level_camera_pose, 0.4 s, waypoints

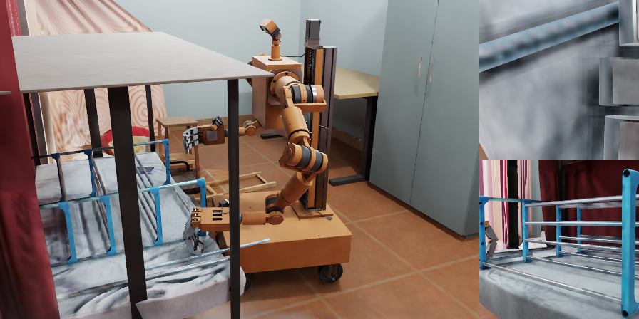R -179 748 2459, 23 -12 -97, 56 -80 23, 114, tips -130 -31 146, -226 -161 109, -204 -194 105, -174 -219 94. L -133 938 1632, 8 97 23, -65 22 -72, 35, tips -135 61 127, -130 103 125, -106 129 125, -84 155 107. Base. Camera 964, 0 34 94, 100 0 0
R455687865523488403556420523114t500500500i500500500m500500500r500500500 L467734658508597523435522428035t500500500i500500500m500500500r500500500 B500500500

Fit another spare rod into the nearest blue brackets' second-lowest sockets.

Rt499499500i501500500 L470735660508597523435522428034
